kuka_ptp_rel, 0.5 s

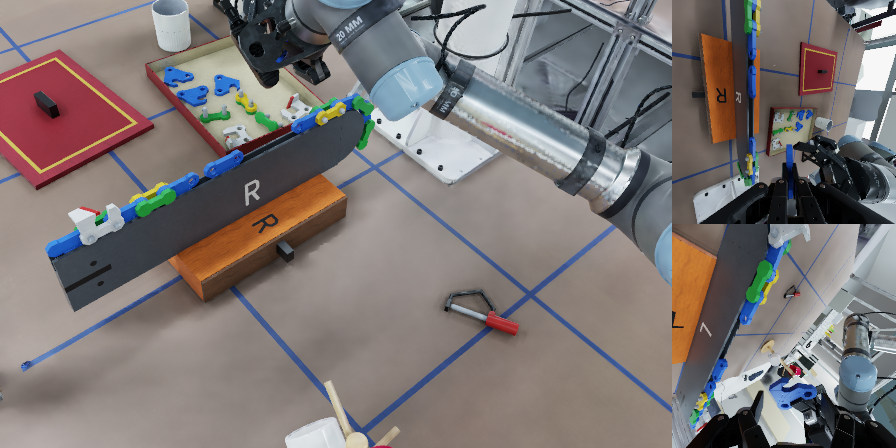R joints 31 -70 109 -18 99 -113, 414 -43 342, 33 88 -35, -53 48 70, 78. L joints -47 -137 -97 -116 -149 -86, 431 -11 353, -24 -60 -76, 7 -79 61, 8. Camera 936 621 904, -47 -46 -75, -75 66 7

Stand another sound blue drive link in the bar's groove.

R: PTP_REL {A1 2.99, A2 -3.89, A3 4.46, A4 -0.34, A5 2.79, A6 1.10}
R: GRIP(77.7)
L: GRIP(0.1)
